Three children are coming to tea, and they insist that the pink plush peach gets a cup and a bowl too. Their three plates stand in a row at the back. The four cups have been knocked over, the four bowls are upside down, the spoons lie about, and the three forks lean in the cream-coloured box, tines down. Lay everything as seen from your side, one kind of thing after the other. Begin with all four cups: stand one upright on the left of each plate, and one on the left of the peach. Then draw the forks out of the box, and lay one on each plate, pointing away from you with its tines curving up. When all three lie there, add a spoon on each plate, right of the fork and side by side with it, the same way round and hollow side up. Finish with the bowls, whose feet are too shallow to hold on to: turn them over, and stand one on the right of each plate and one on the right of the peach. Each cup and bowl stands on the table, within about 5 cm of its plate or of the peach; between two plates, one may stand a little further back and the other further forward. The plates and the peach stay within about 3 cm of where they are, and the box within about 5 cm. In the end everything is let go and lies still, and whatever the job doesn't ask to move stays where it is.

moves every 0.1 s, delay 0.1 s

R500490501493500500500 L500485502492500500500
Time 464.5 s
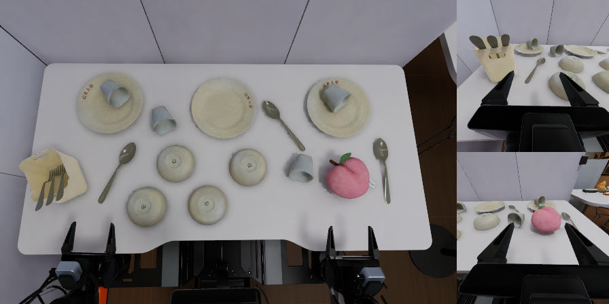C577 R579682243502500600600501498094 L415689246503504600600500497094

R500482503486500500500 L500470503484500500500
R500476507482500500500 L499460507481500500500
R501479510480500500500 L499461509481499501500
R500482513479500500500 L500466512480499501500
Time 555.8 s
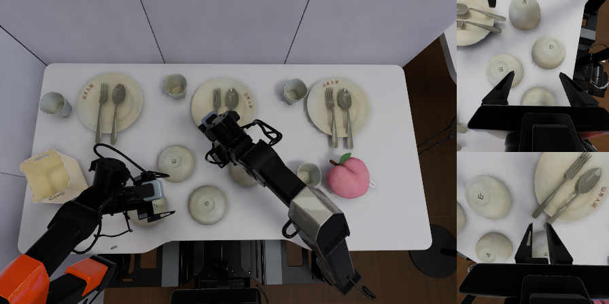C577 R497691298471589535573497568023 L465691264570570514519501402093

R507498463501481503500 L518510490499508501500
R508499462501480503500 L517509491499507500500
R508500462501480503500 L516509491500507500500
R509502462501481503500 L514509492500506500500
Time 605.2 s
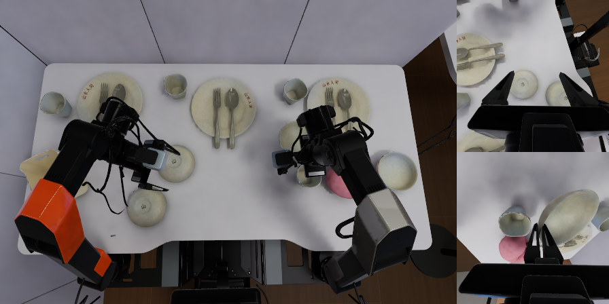C577 R556691291499599514489486598005 L467680277568571481473499404093

R525490519502507500495
R533489523502509500495
R522492516502506501495
R522494516502506500495
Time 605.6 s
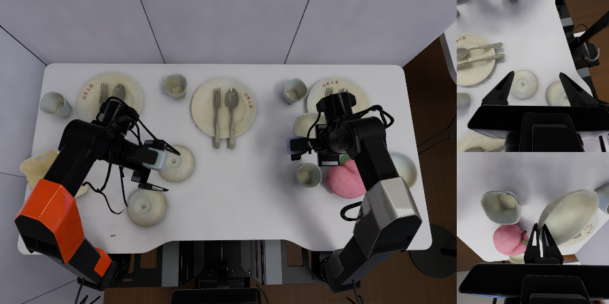C577 R566689296501599513498487599005 L467680277568571481473499404093

R527493518502507500495
R534492521503509500495
R523494516503506500495
R523497514503506500495
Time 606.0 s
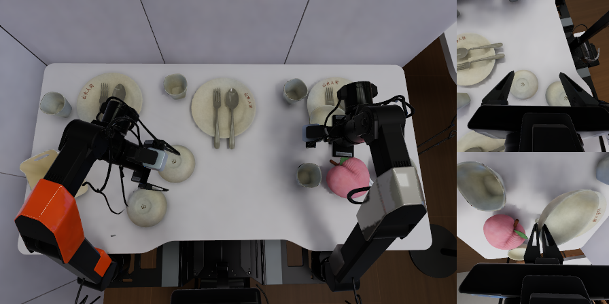C577 R575688301502599512506488599005 L467680277568571481473499404093

R528498516504507499495
R536498518504509499495
R524496513504506499495
R524499512505506499495
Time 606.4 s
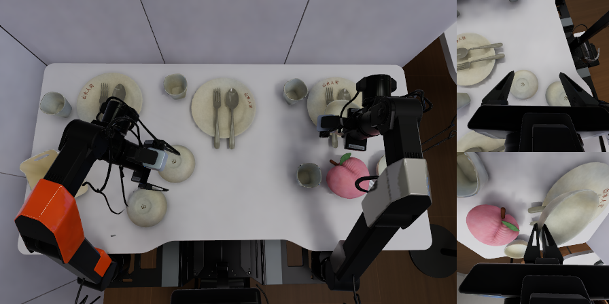C577 R585689306504599512514488598005 L467680277568571481473499404093

R529501513506507499495
R537502514506509499495
R525500510505506499495
R524500511506505498495
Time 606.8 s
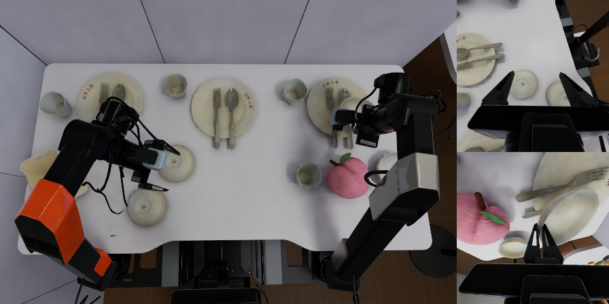C577 R595692309505599514523485596005 L467680277568571481473499404093

R529501512507506498495
R537503512507509498495
R526501508505507499495
R525501510505506499495
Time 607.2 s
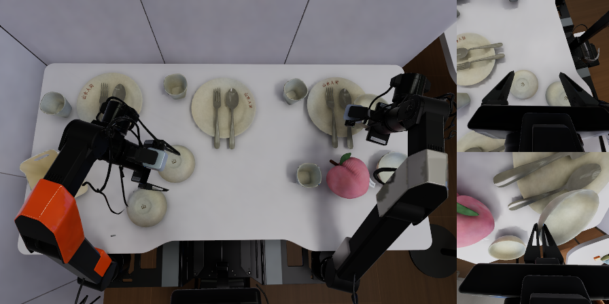C577 R606695312508598518531480593005 L467680277568571481473499404093

R529502513506507498495
R537504515507510498495
R525501510506507499495
R521503510505506498495
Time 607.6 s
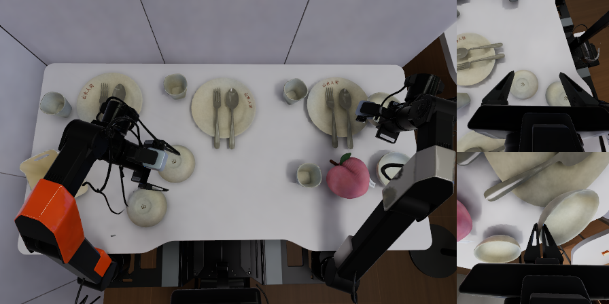C577 R616699315510597521539477589005 L467680277568571481473499404093

R519504510505505498495
R520506510505505498495
R519505507504505499495
R513500506504504499495
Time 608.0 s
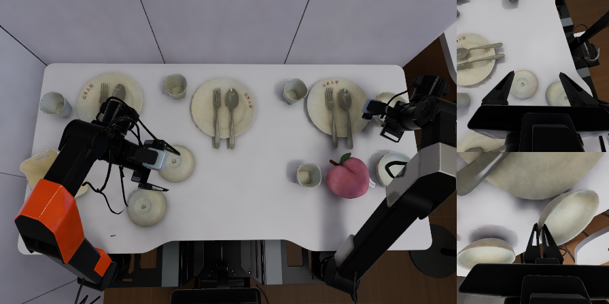C577 R623703318512597522544475586005 L467680277568571481473499404093

R508500507504502498495
R505499507504501498495
R504500505504501499495
R504500504503501499495
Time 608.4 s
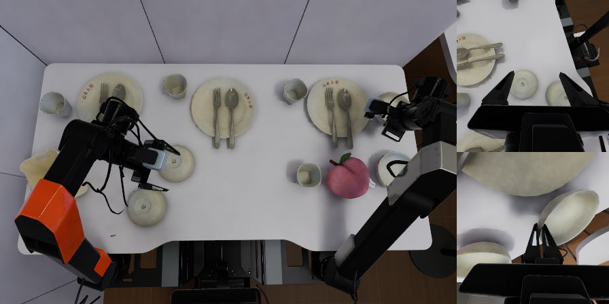C577 R625705320513596524546473585005 L467680277568571481473499404093

R503501502
R503502502
R503503501502502499495
R501502500
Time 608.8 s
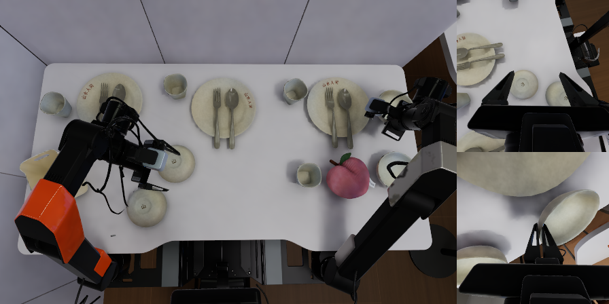C577 R627706321515595528546469583006 L467680277568571481473499404093

hold
hold
hold
hold
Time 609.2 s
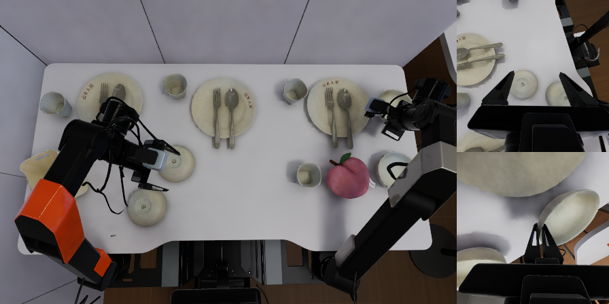C577 R627706321515595528546468583006 L467680277568571481473499404093

hold
hold
R500500499499500500521 L498501502
R500500499499500501521 L496502504
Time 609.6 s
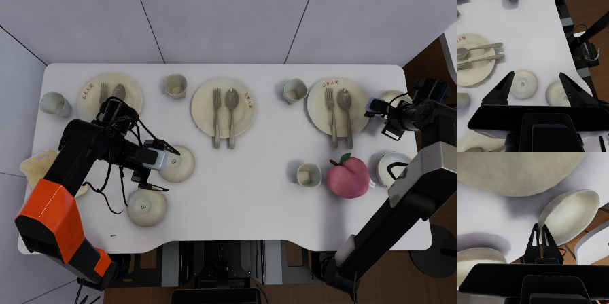C577 R627707321515595527547469583008 L467680277568571481473499404093

R501498502501499500515 L495503506
R502496504 L495502506
R499488501 L495502506
R496480499 L494503507
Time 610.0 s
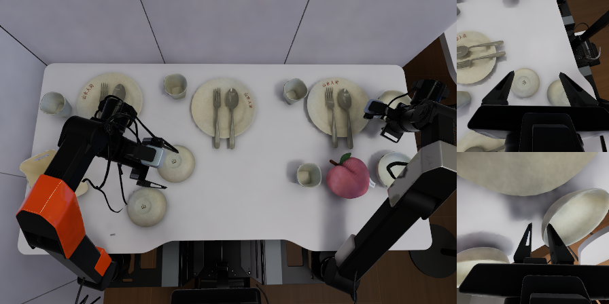C577 R627708320514596525547471583025 L465681279568571481473500404093

R486473498502499501500 L493504507
R478467499503498502500 L493504507
R480473501503497502500 L496502505
R476478502503497502500 L496502504
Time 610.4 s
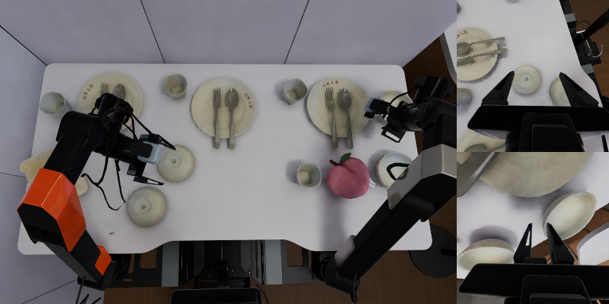C577 R622701318512596525548472584025 L464682281568571481473499404093

R469481501502497503500 L496502504
R461480500502495504500 L495503505
R472483501502496503500 L497502504
R473485500501497503500 L497502503
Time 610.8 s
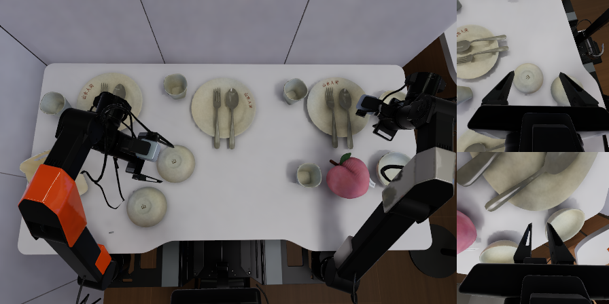C577 R611695318507596526546474585025 L462683283568571481473499404093

R467487499501497504500 L496503504
R459487499501496504500 L495504505
R470489499501496503500 L496503503
R471491498500496503500 L496502503
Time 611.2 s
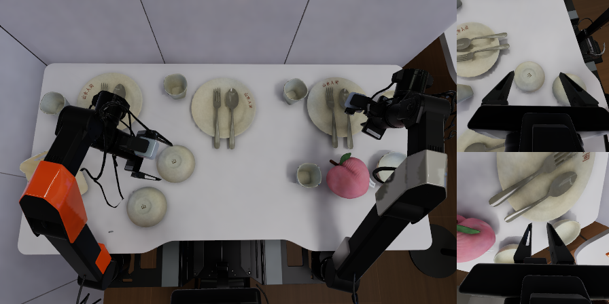C577 R600691317501596526545476586025 L461684284568570481473500404093

R467492497499498503500 L496503503
R458492496499496504500 L496504504
R469492498501496503500 L497503503
R471493497500497503500 L497504503
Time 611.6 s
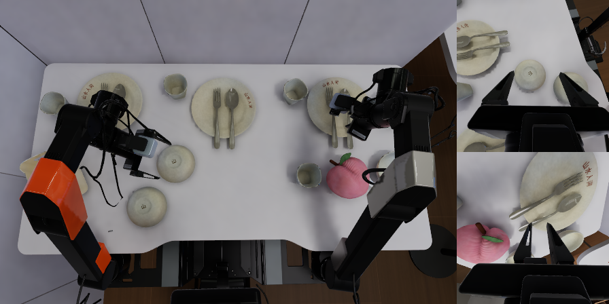C577 R588690316496597523544480588025 L460685285568570481473499404093

R467493495500498504500 L496504504
R458494495499496504500 L495505504
R469493496500496503500 L496504503
R470495496500496503500 L497504502
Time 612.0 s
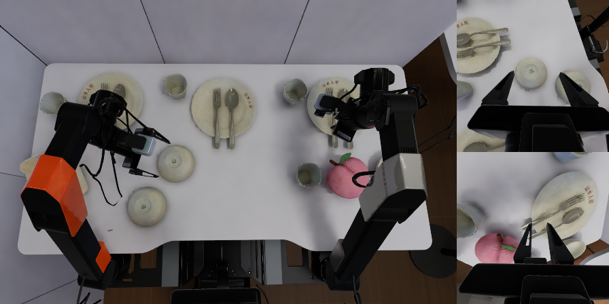C577 R575690314491597521542485590025 L459687287568570481473499404093

R467495495500497503500 L497505503
R459495493499496504500 L496506504
R469495495500497503500 L496505503
R471496495500497503500 L496505503
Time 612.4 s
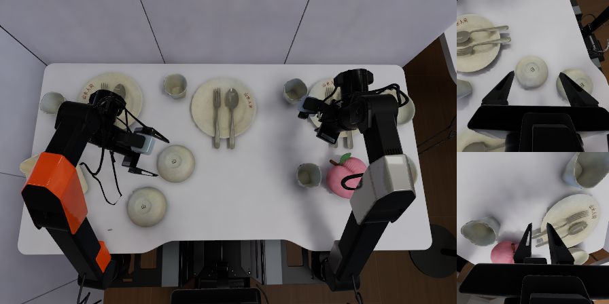C577 R563689311487597518540489591025 L458688287569570481473499404093

R466496494500497504500 L496505503
R459495493500496505500 L496507503501501500500
R470495495501496503500 L497505502
R471497494501497503500 L497505502
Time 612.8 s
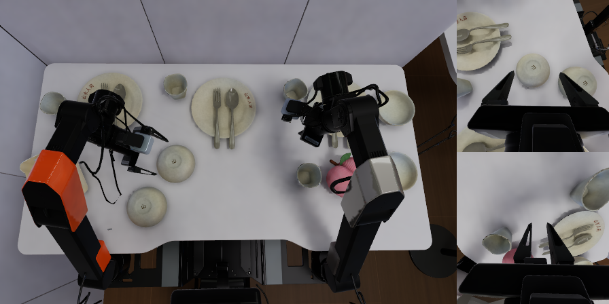C577 R553689309482597516539492592025 L457689288569570481473500404093

R466497493501498504500 L496506503
R459497490501496505500 L496507503
R470497492501496504500 L497505502
R472498492501497503500 L497505502
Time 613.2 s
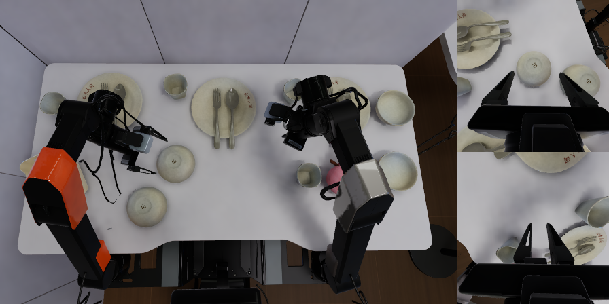C577 R539689306477596516537494593025 L456691289569570481473500404093

R467499491501498504500 L497506503
R460499488501496505500 L496507503
R471498490501496504500 L497505502
R472499490501497504500 L497505502
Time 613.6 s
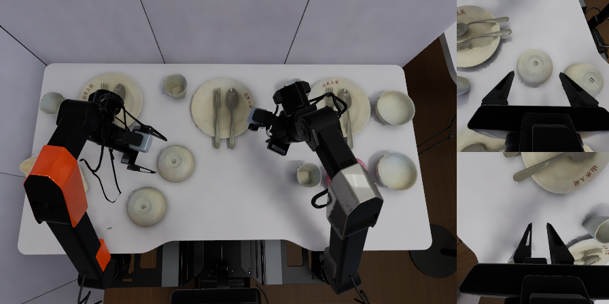C577 R528690303472595515535496594025 L455693290569570481473500404093

R468500489502498505500 L497505502
R461501486502496505500 L496507502
R472499488501496503500 L497505502
R472500489501497504500 L497504501
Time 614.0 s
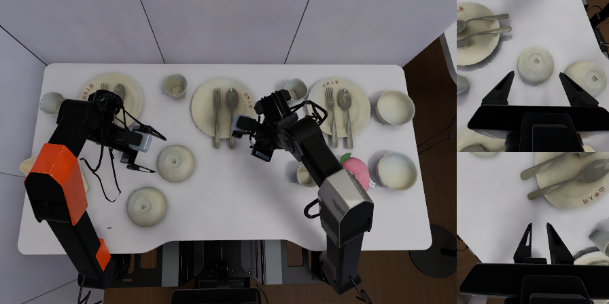C577 R517692299467593515534497594025 L455695291569570481473500404093

R468502488502498505500 L498504501
R462503484502496506500 L497505502
R472500487501496504500 L498504501
R473499488501497504500 L498504501
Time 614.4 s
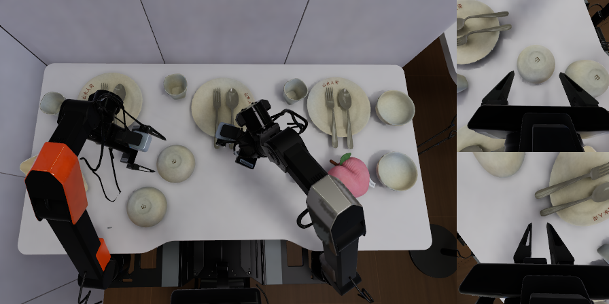C577 R507694296463591515533498594025 L454696291569570481473501404093

R468501488502498505500 L498504501
R461504484502496506500 L498505501
R472502487501496504500 L498504501
R475502489501497504500 L498504500
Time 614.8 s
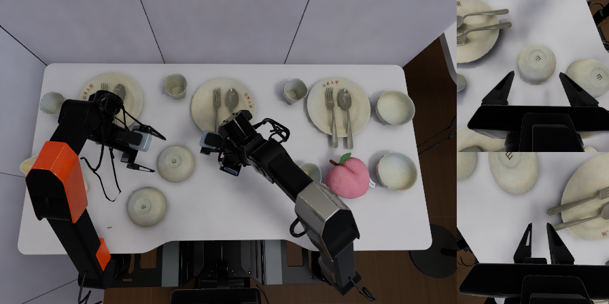C577 R495695291456589516530498595025 L454697292569570481473500404093

R474503490501498504500 L498504500
R473505488501497504500 L498504500
R477506490500497503500 L499503501
R482505492500498502500 L499503501
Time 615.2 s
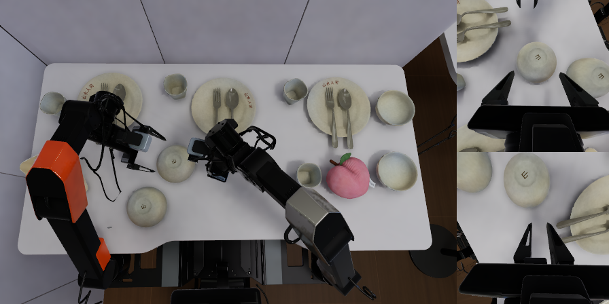C577 R487696288452586516529498596025 L454698292569570481473500404093

R487502494 L499503500
R489503495500498502500 L498503500
R491504497 L498503500
R492505497 L499504500
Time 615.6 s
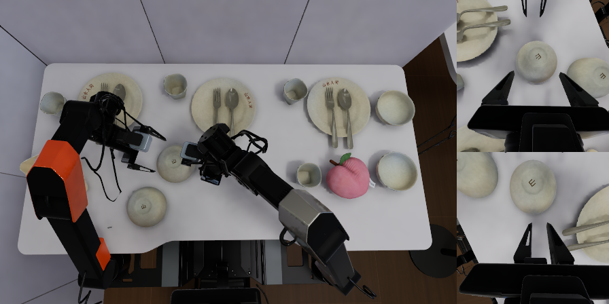C577 R483698286450585516528499596025 L454699292569570481473500404093

R492505496 L499504500
R492504496501499501500 L499504500
R492504496 L499504500
R493503496 L499503500
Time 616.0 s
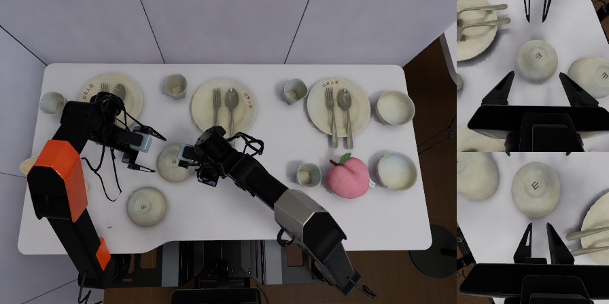C577 R480700285449585515528500596025 L454700292569570481473501404093

R496501498 L499502500
R498500499
R498499499
R498498500
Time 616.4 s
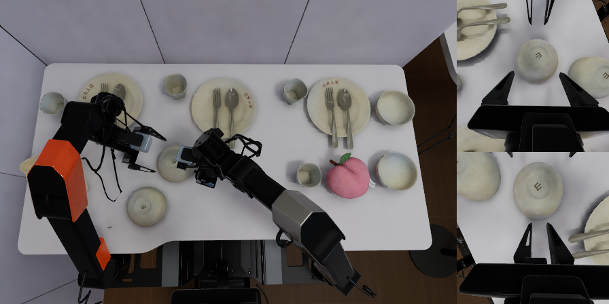C577 R479701285449585515527500596025 L453700292569570481473500404093

R498499500
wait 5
R498514499500499501500 L498515499
R496528498 L497530498
R500524496 L498523497
R501520497 L498519497
R500516500 L498519500
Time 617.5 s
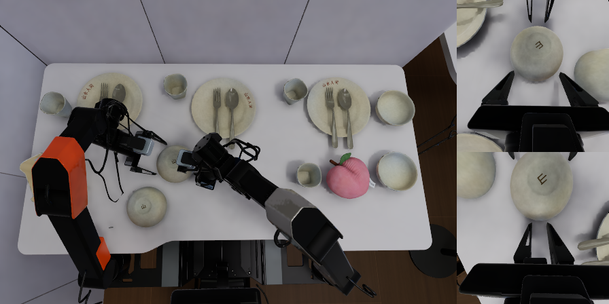C577 R478708284449585515526499596025 L453709292568570481472500404093

R497511500 L502513498
R495507499 L506505497
R492503499 L509504495498502501500
R490501500 L511505492497503500500
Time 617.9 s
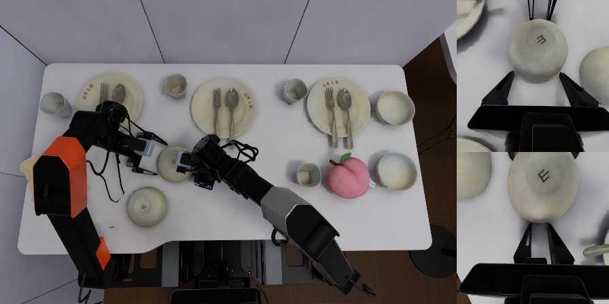C577 R477711285449585515527499596025 L453712291569570482474501404093

R489500499 L512507491496503500500
R485499498 L515508488495504499500
R485499498 L516501489496504498500
R484499498501498503500 L518493489497504497500
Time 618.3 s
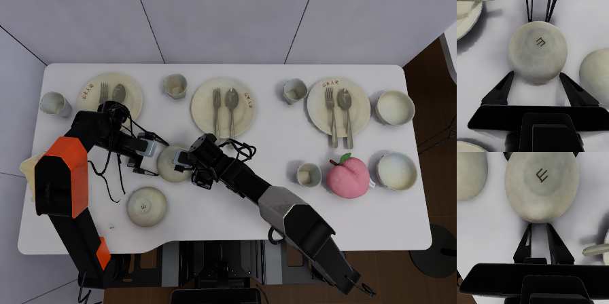C577 R477712285452587515529500596025 L453712291569570481473500404094

R483499498501498504500 L522485489497504496500
R482498497501497505500 L524477489497504493500
R481498497501497505500 L524478489497504492500
R482498498502497506500 L524478488497503491500
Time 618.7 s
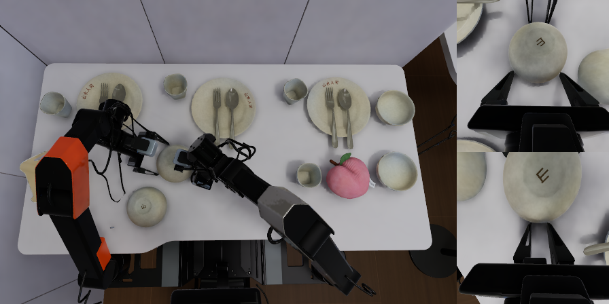C577 R478712285454588514530500595026 L454709291567571480472500404094

R482497498503496508500 L524478487496503490500
R483496498503496510500 L525478487495503489500
R484496498503496510500 L525479487494503489500
R486497498503497510500 L525481487494503489500
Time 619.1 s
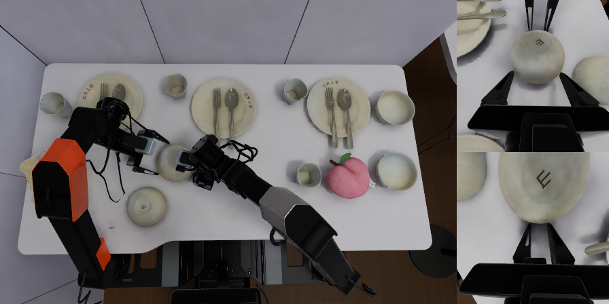C577 R478712285451586515530500595026 L455705291570568480473500404094

R487497497503497511500 L523484488495504490500
R487497497503497509500 L522488488496504492500
R488497497503497508500 L521491489495504493500
R489497497502496507500 L521491489495504493500
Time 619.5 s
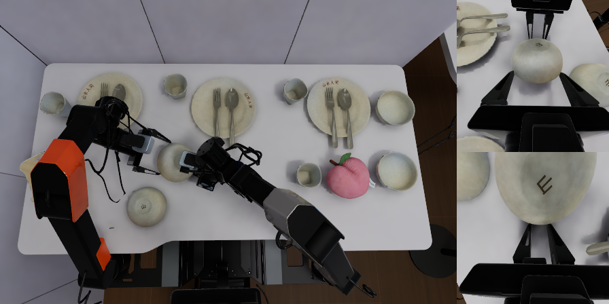C577 R478712285445581518530500595026 L457700290574564479473500404094

R490497497502496507500 L520492489495503493500
R491497497502497507500 L520494489495503494500
R492497497502497507500 L520494489495504494500
R492497497502497505500 L518497490496504495500
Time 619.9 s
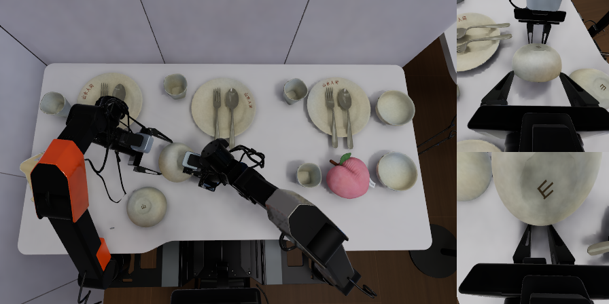C577 R478712285440577519530500596026 L460697290578558478473500404094

R491497497501497503500 L516501490497504497500
R491497497501497503500 L513504491497504499500
R491497497501497503500 L513504491497504499500
R491497497501497503500 L512505491496504499500
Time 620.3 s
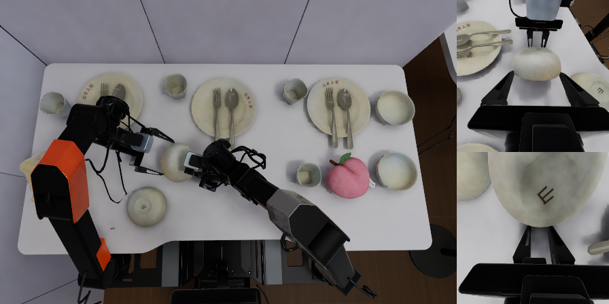C577 R478712285439577519530500596026 L461696289579557478473500404094

R491497497501497503500 L512505491496504499500
R491497498501497503500 L512505492497504499500
R491497498501497503500 L512505492497504500500
R492497498502497505500 L515500492496503498500
R494496498502497508500 L517495491496502496500
R496497498502498508500 L519494491496502495500
R497497498502498506500 L519496491497503497500
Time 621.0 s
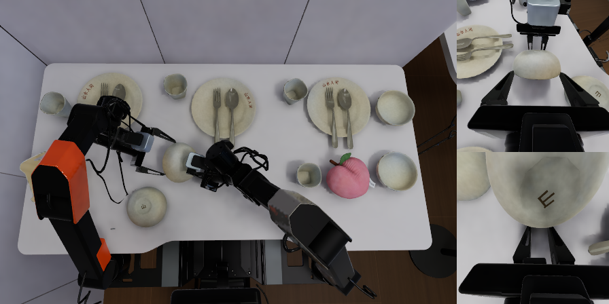C577 R478712284435573519529500596026 L463693288582552477474500404094

R499497498502498505500 L517499492498503499500
R500498498501498504500 L517500493498503499500
R502498498501498503500 L517501493498502499500
R503498497 L516502493
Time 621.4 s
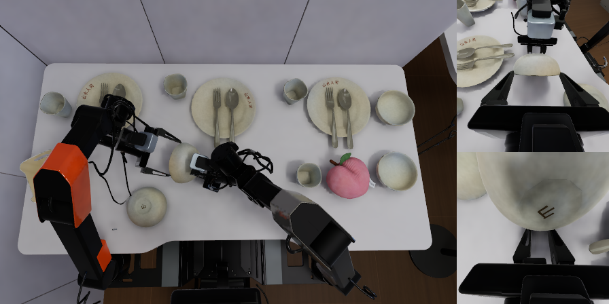C577 R479712284432570520528500596026 L467690288584550477474499404094

R504498497 L516503493
R505498497 L516503493
R505498497 L517504493
R506498497500499501495 L517505493499501501500
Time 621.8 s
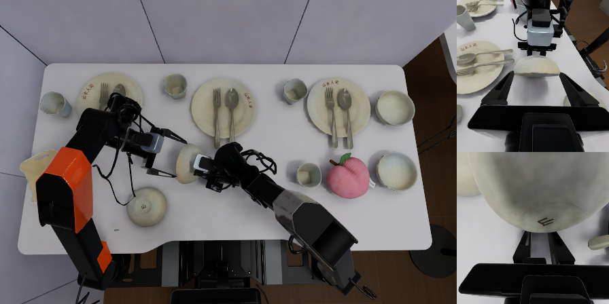C577 R481712284431569520528500596026 L471689287584549477474499404094

R507498497500499500495 L516505493
R508498498 L513503495
R508498498 L514499495
R509498498 L515500494
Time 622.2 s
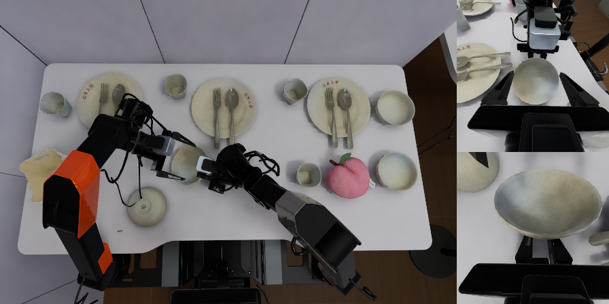C577 R482712283430569519526499596022 L477691285583550476473498404094

R506498499 L510493495
R504497500 L504487497
R503497500 L498482500
R505498500 L494482502
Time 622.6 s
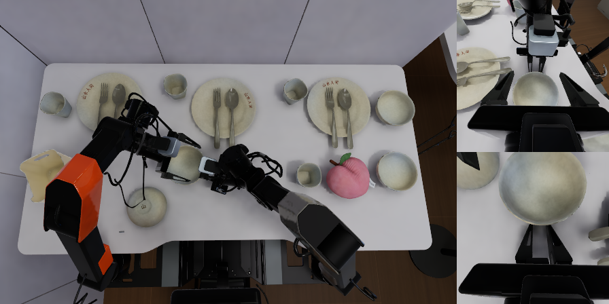C577 R484711283430569520526499596022 L480688284583550475473497404094

R506498500 L487486504
R506498499 L483490506
R506498499 L484494506
R504498499 L490496504
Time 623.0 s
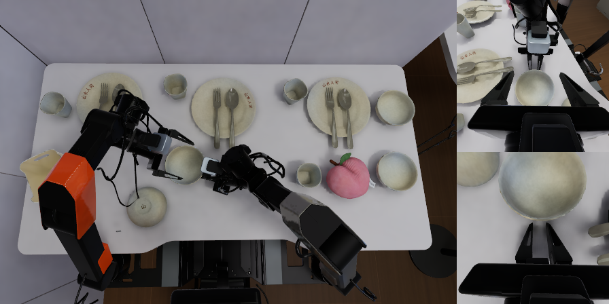C577 R485712282431569519526499596022 L475684285583550475472499404094

R504498500 L493498503
R504498500 L493499502
R505498500 L492499502
R504498500 L492499503
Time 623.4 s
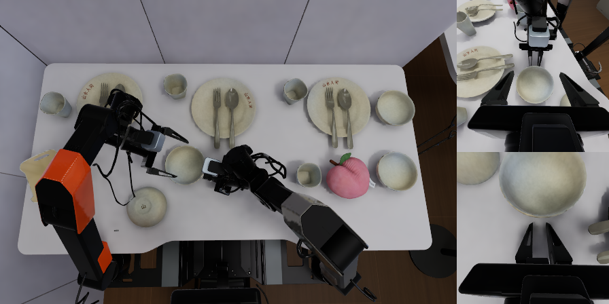C577 R486712282431569519526499596022 L471684286583550475472498404094

R504498500 L493499503
R504498499 L493500502
R504498499 L495499501
R503498500 L498499501
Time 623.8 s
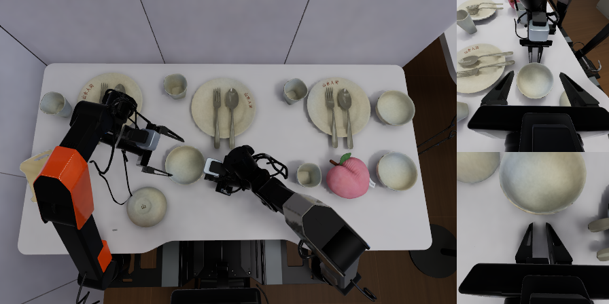C577 R487712282431569519526500596022 L469684287583550475473498404094

R502498501
R502498501
R501498500
R501498500
hold
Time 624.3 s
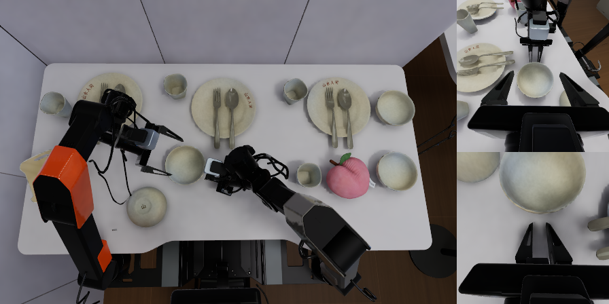C577 R487711282431569519526500596022 L468683287583550475473498404094

hold
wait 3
R508491498501498498500 L495499496501498501500
R516481495502496496500 L491499493501496502500
R511476497504493494500 L487497490501495503500
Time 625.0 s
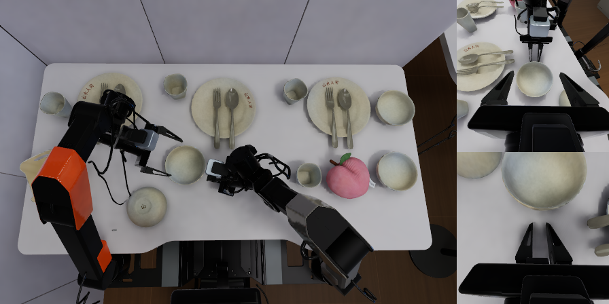C577 R490711281432571518524499597022 L468684286583551477474498403094

R500474500506489492500 L485497488501495503500
R493478502506487490500 L484497487500495503500
R490482502506487489500 L483497487500494503500
R487485502506487488500 L483498487501494504500
